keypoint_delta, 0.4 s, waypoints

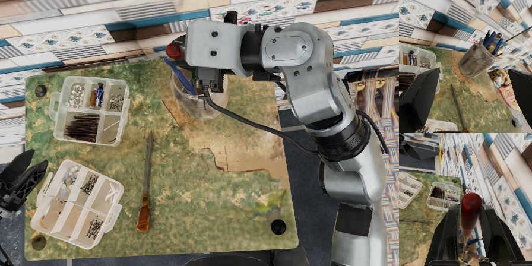R -77 452 222, -89 40 23, 10 -31 94, 19. L -365 616 105, 57 16 80, 70 -60 -38, 72. Camera 848, -10 97 23, 99 11 0

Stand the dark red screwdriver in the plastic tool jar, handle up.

R502523508494479511490493476 L500500500497502502504497498
